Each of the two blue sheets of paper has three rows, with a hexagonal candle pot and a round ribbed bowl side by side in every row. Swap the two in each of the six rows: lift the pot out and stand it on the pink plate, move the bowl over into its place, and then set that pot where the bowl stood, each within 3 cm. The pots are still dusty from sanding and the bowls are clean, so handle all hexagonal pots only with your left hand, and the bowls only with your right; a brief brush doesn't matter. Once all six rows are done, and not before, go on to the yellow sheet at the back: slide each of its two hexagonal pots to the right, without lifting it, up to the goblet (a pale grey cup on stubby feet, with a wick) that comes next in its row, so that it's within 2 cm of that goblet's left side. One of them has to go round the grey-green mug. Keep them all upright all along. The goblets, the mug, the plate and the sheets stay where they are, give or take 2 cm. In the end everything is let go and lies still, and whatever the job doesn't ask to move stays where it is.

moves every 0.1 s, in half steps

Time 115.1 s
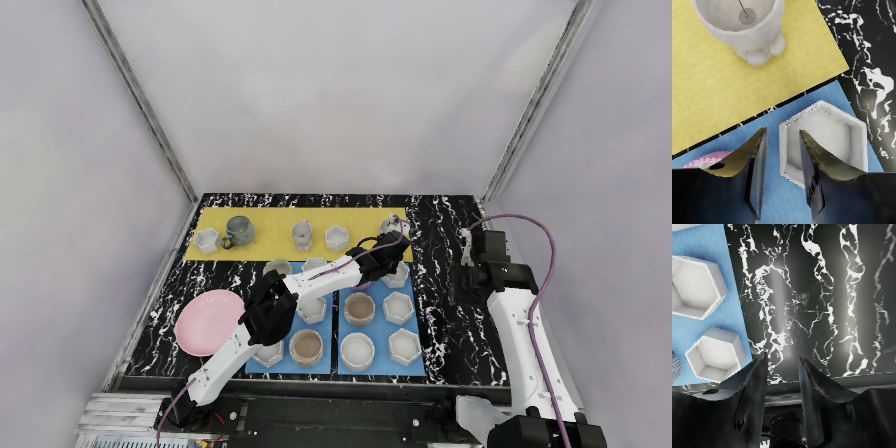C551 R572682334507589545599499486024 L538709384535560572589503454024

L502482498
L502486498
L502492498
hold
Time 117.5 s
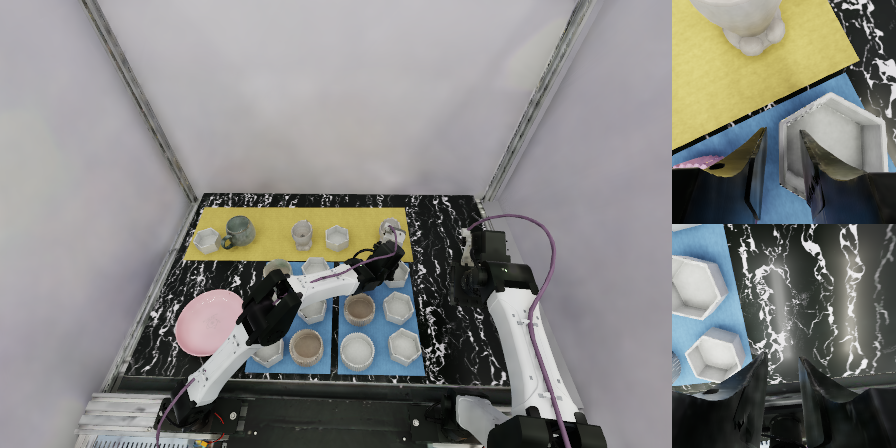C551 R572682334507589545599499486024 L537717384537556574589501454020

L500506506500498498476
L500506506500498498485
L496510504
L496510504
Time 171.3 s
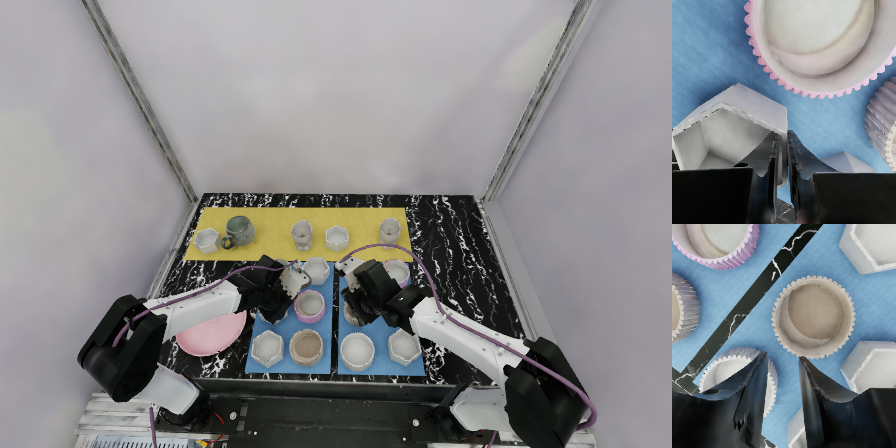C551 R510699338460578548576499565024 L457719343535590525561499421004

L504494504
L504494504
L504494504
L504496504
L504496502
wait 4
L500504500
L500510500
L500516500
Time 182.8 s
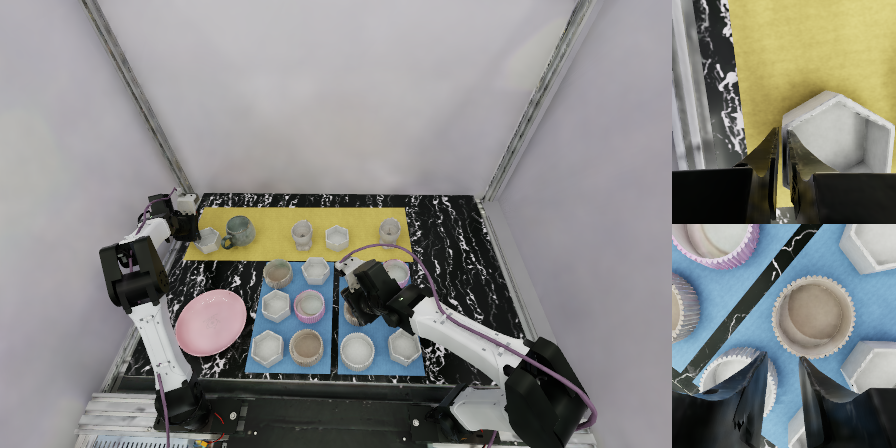C551 R510700338460578548576499565024 L375719420508575566599499488004

L500518460494498498497
L500522444492498498497
L499522426490496498497
L494524420492496498497
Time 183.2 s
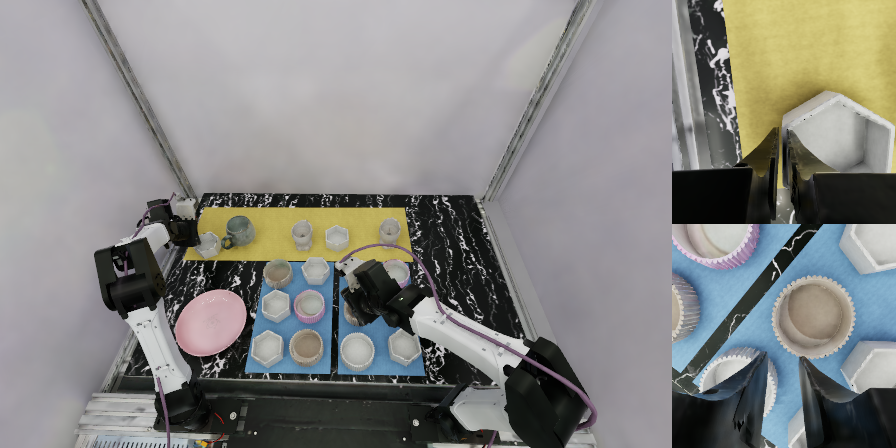C551 R510700338460578548576499565024 L376719413508575565599499489004

L494526416494496498497
L494524418496496500497
L505528424
L513528431494498500497
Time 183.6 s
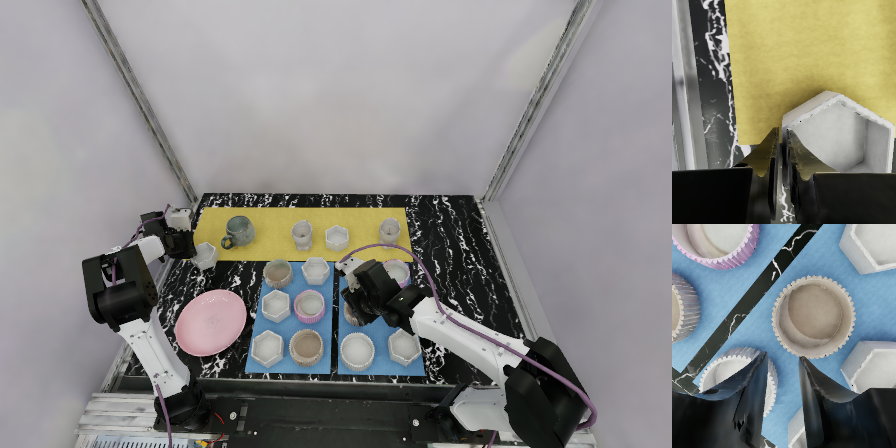C551 R510700338460578548576499565024 L375720403506575566600499492004

L514532445492500500497
L518532455492500500497
L522532465492500498497
L527532467490498498497
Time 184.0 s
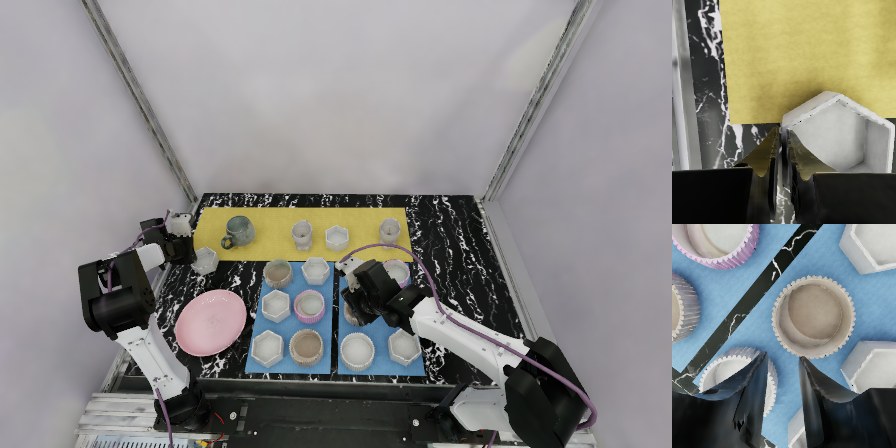C551 R510700338460578548576499565024 L377719397505573568600500493004

L525536467488498497497
L523538471488498497497
L527538473486498497497
L529538475486498497497
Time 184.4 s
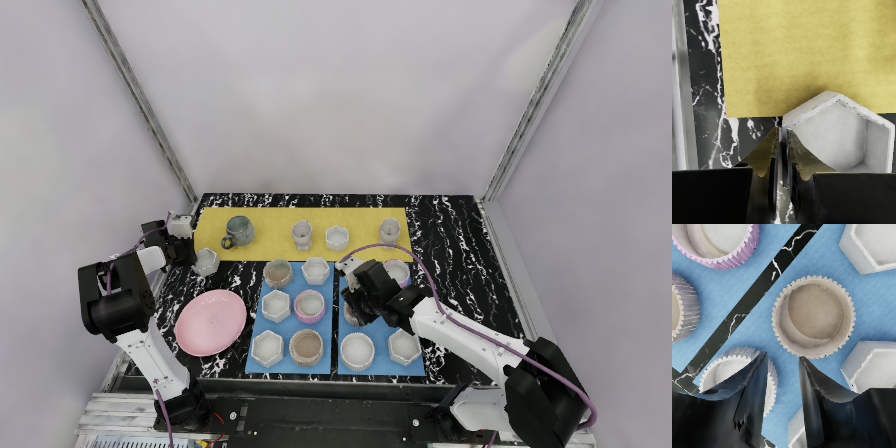C551 R510700338460578548576499565024 L378719396503573568600501494004

L535538474486500497497
L531542475486500495497
L525542475486500495497
L519542475486500495497
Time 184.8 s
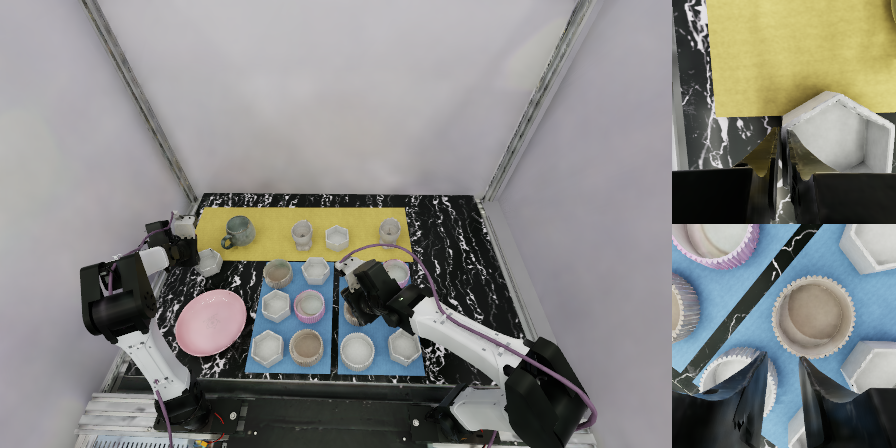C551 R510700338460578548576499565024 L380719396503573569600501494004

L517542475486500495497
L517542475486500497497
L517542475486500497497
L500500500500500500497
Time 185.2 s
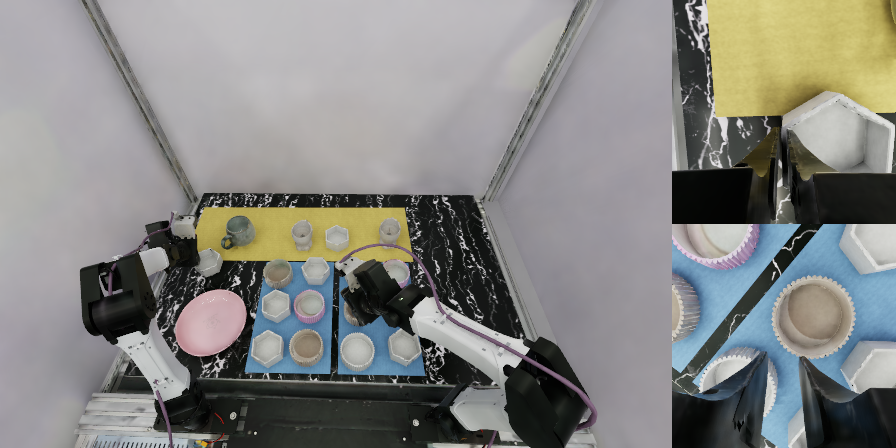C551 R510700338460578548576499565024 L380719396503572569600501494004

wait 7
L502502496
L504504494
L511506487496500500497
L519508479
L535508468
L548512460494500498497
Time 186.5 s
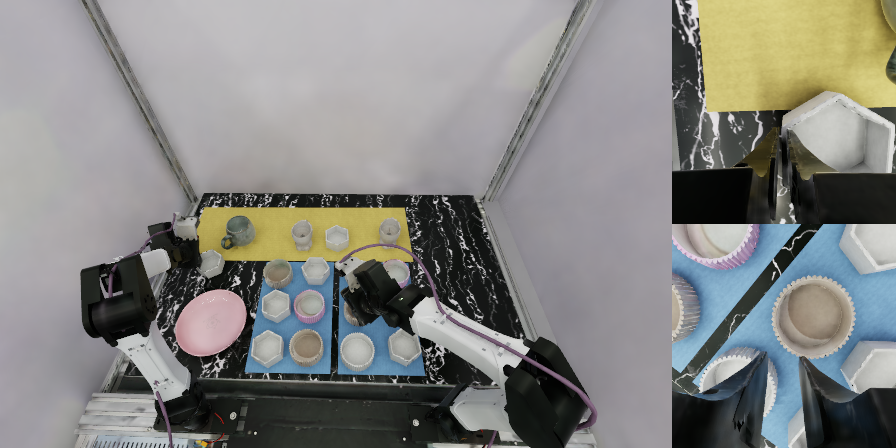C551 R510700338460578548576499565024 L382719395503573569600501494004

L561508465494498498497
L567510473
L571512485496494498497
L572516491498490498497
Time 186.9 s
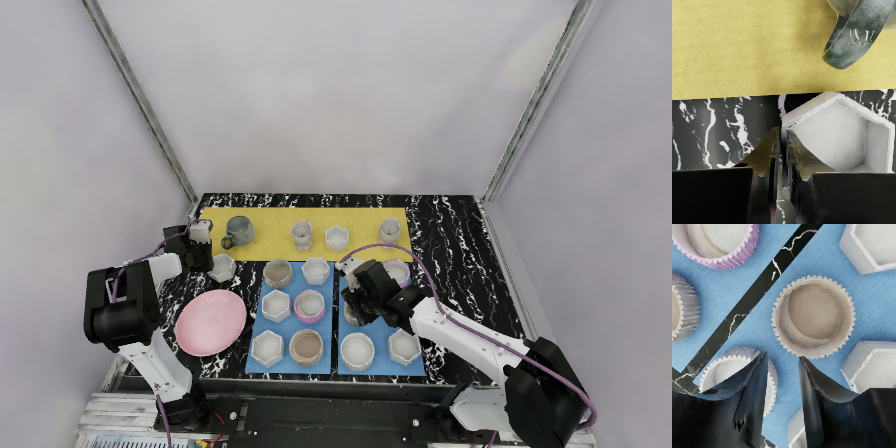C551 R510700338460578548576499565024 L395719391505574567600501492004

L570520497496484496497
L568528499494480496497
L566532503492474496497
L564532505492470496497
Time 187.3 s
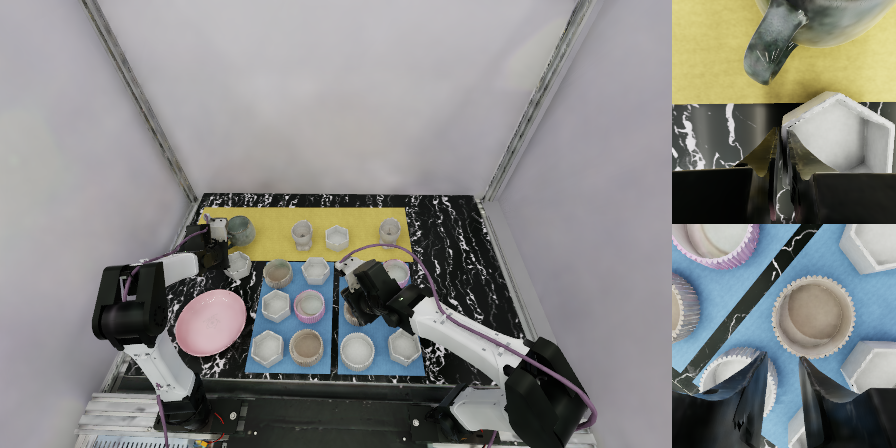C551 R510700338460578548576499565024 L407719392502574568600500497004

L559534513492466498497
L555536524490464498497
L553540532490468498497
L552534534488472499497
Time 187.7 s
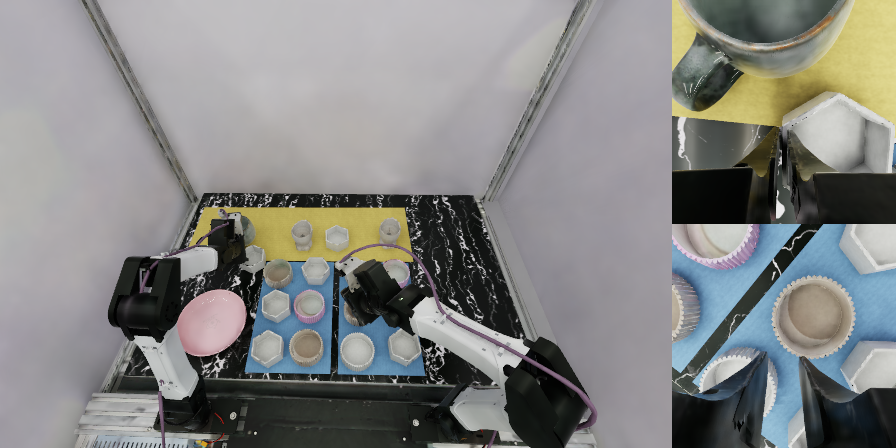C551 R510700338460578548576499565024 L417719398495573568600499509004

L548534534486478501497
L556532534484484499497
L564532535486490499497
L558532533486490501497
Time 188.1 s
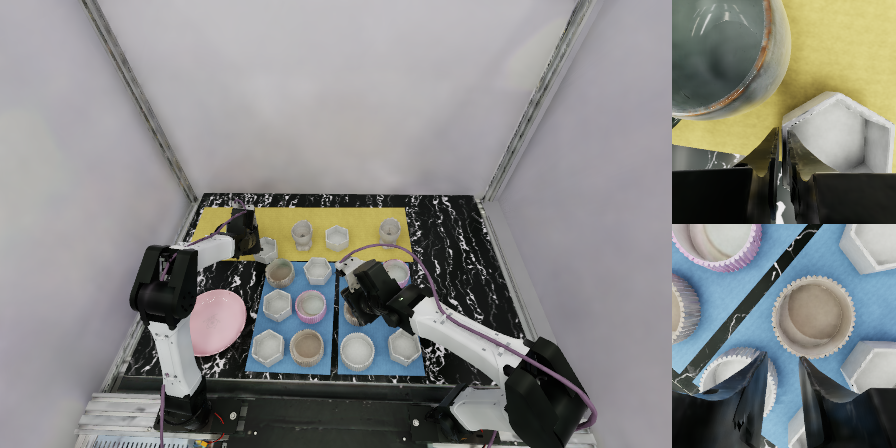C551 R510700338460578548576499565024 L428720406492574567599498513004

L551536532488492501497
L543536530488492501497
L533534521490492500497
L527532515490494500497
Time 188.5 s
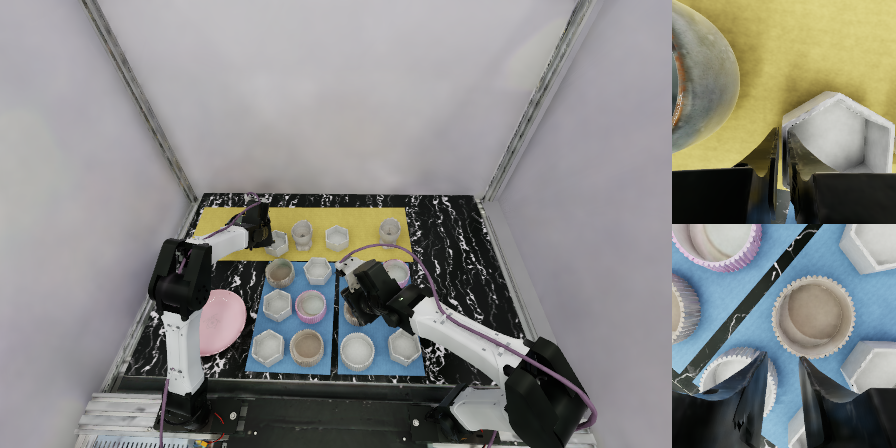C551 R510700338460578548576499565024 L435720412492575566599498515004

L521530511490494500497
L519530511490496500497
L518530509490496502497
L512526505490496502497
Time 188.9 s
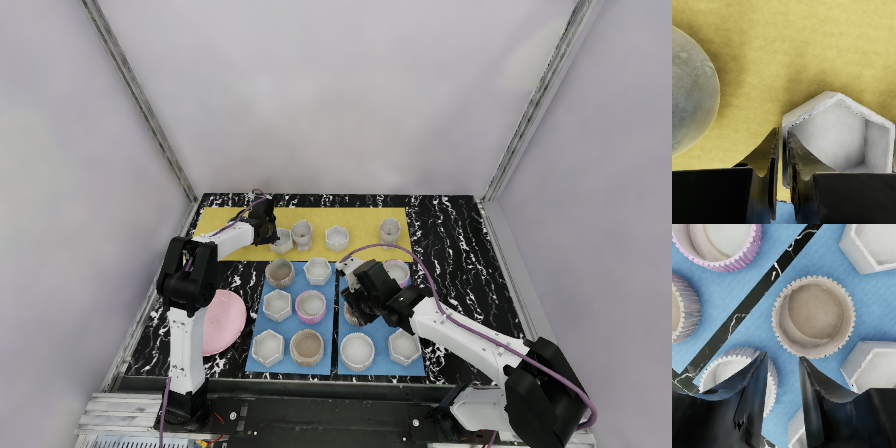C551 R510700338460578548576499565024 L439720415491575565599498515004

L510524504492496502497
L508526504492496502497
L510530506492496502497
L510530508494496502497
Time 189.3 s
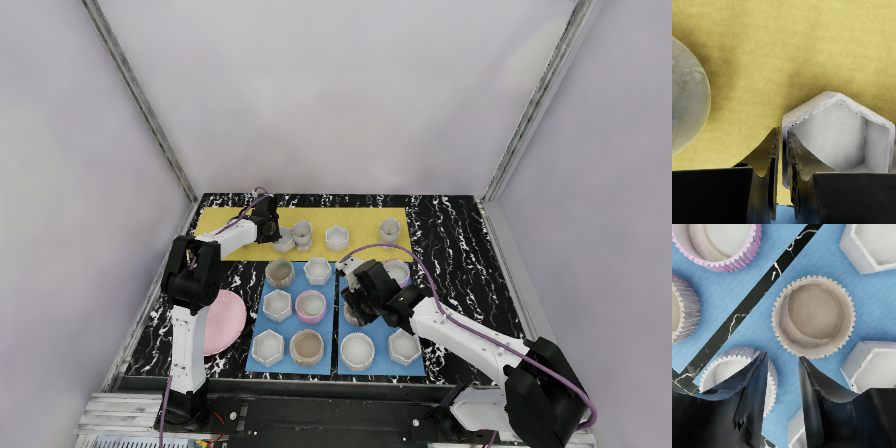C551 R510700338460578548576499565024 L440719416491576564599499516004

L508530506494498502497
L504528502494498500497
L504528500494498500497
L504528500494498500497
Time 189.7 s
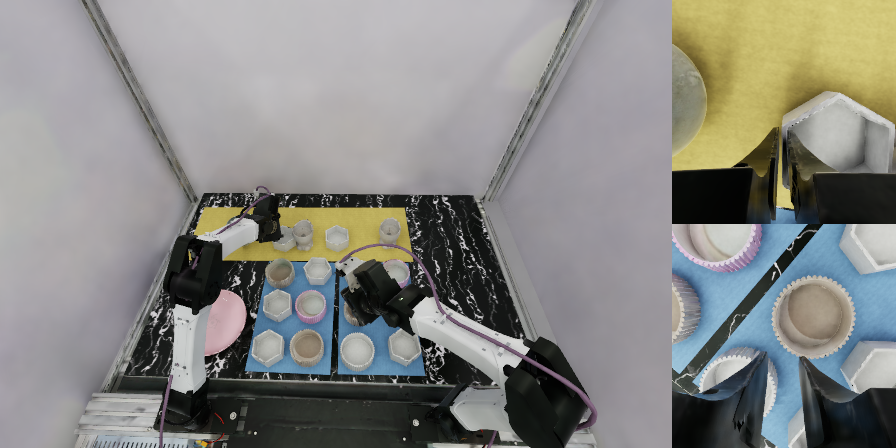C551 R510700338460578548576499565024 L441719417490576564599499516004

L504528500494498500497
L504528500494498500497
L500500500500500500497
L500500500
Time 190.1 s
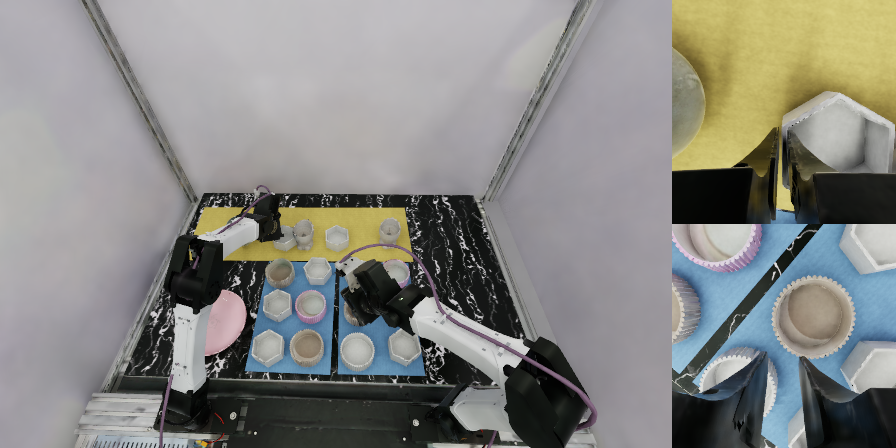C551 R510700338460578548576499565024 L441719417490576564599499516004

hold
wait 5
L500502498500500500514
L500502498500500500509
L500502498500500500508
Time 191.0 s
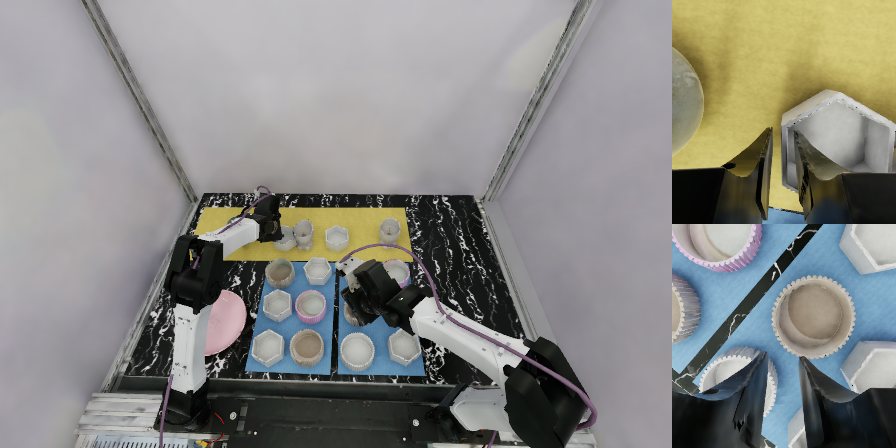C551 R510700338460578548576499565024 L441720417490576564599499516014

hold
L498496502
L496496502
L498496502
L498494502500500500511
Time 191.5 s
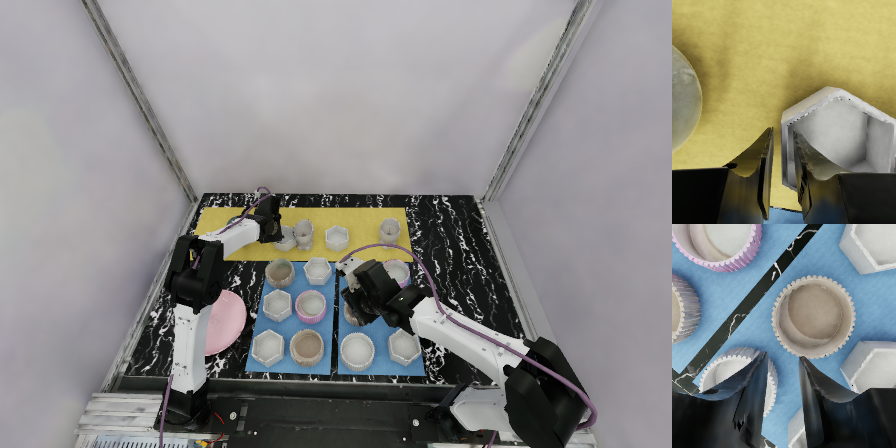C551 R510700338460578548576499565024 L441721416490577564599499516014

L498492504502500500511
L498462500502500500509
L498436498
L496388492
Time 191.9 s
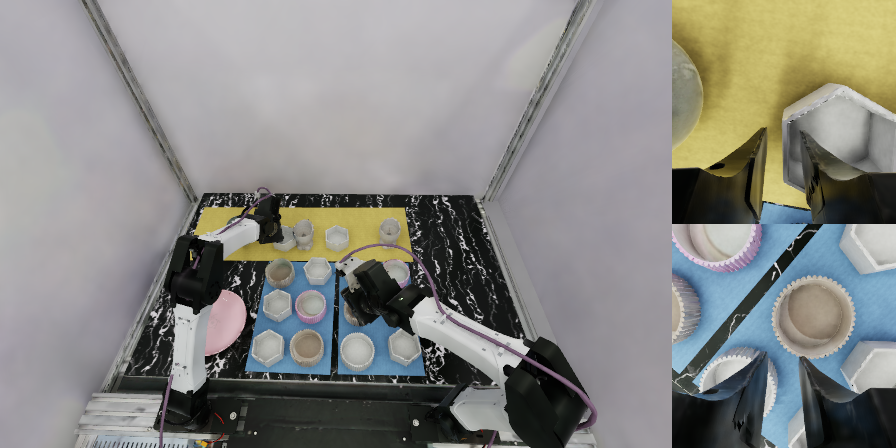C551 R510700338460578548576499565024 L441720415490578562599500516024

L496342492
L498334496508500498500
L500350496508500498500
L522392493508502502500
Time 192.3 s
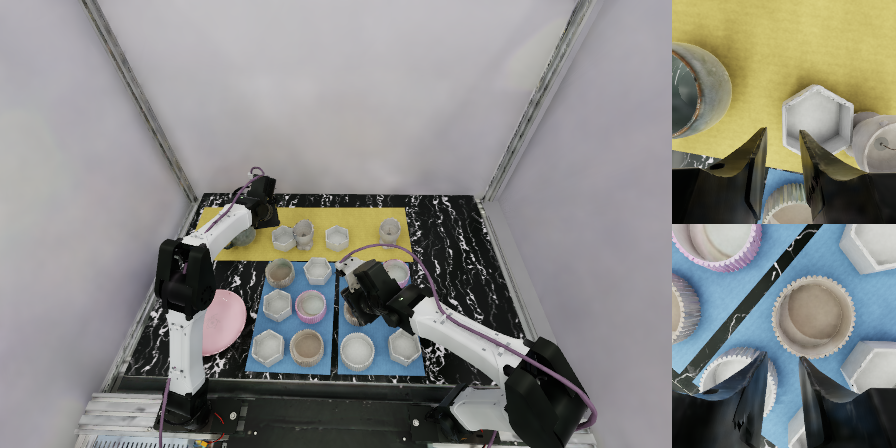C551 R510700338460578548576499565024 L441699416491575565599498516024

L546428492506504506500
L604432495515510511500
L652416505525514515500
L685448518535514516500
